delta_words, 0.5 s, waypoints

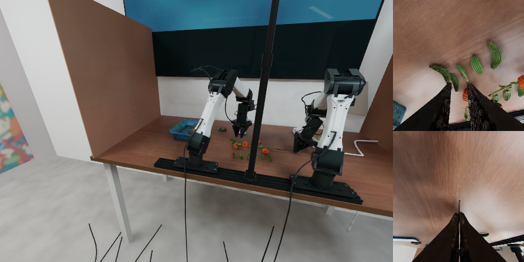R 553 438 778, -31 95 4, -16 -1 -99, 1. L 265 402 901, -3 100 -6, 71 -2 -70, 29. Camera 459, 0 38 92, 100 0 0

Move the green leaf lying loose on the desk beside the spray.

R close 1 L left 23 down 9 away 21 tipaway 3 ccw 3 tipright 1 open 1
